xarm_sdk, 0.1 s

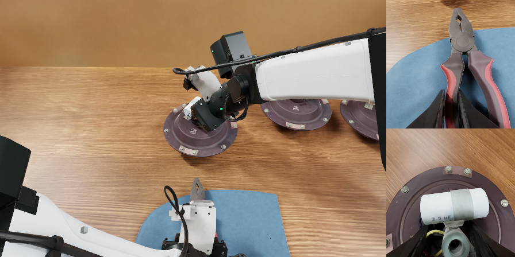R 442 -1 88, 42 45 -79, 75 -66 2, 39. L 182 13 28, 74 7 -67, 2 -100 -9, 15. Camera 1 -1 531, 67 3 -74, 3 -100 -1
right.set_servo_cartesian([442.2, -0.6, 87.9, 178.4, -38.0, 49.3])
right.set_gripper_position(351)
left.set_servo_cartesian([182.1, 13.2, 27.7, -172.3, -47.5, -4.7])
left.set_gripper_position(140)

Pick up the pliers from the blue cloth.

right.set_servo_cartesian([442.2, -0.5, 88.0, 178.4, -38.0, 49.4])
right.set_gripper_position(251)
left.set_servo_cartesian([186.3, 20.8, 35.9, -165.9, -50.3, -14.4])
left.set_gripper_position(0)
